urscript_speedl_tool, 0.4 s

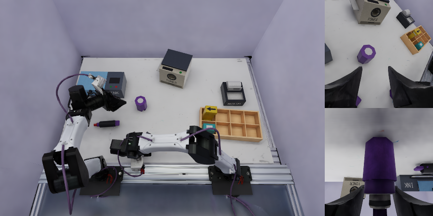R -110 871 315, 0 88 48, -100 0 0, 58. L -206 778 459, 75 27 61, 66 -43 -62, 55. Camera 957, -1 88 47, 100 1 0

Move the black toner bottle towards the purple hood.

speedl(in_tool([0.001, 0.000, 0.002, 0.00, 0.01, 0.00]), a=5) # right
rq_move(82) # right
speedl(in_tool([0.000, 0.000, 0.000, 0.00, 0.00, 0.00]), a=5) # left
rq_move(91) # left
